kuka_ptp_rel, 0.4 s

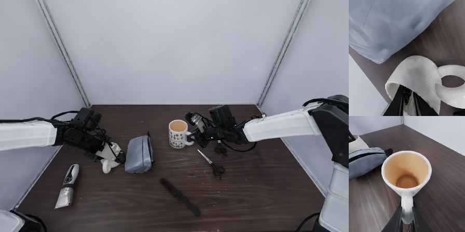R joints 35 109 62 9 -17 -13, 377 -69 81, 43 67 -60, 84 -55 -1, 11. L joints -20 85 47 -25 4 98, 310 276 63, 39 -22 -89, -78 43 -45, 14. Camera -87 6 578, 78 0 -63, 0 -100 0

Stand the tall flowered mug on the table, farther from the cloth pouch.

R: PTP_REL {A1 -0.09, A2 0.43, A3 -0.29, A4 0.55, A5 -0.27, A6 0.13}
R: GRIP(0.0)
L: GRIP(0.0)
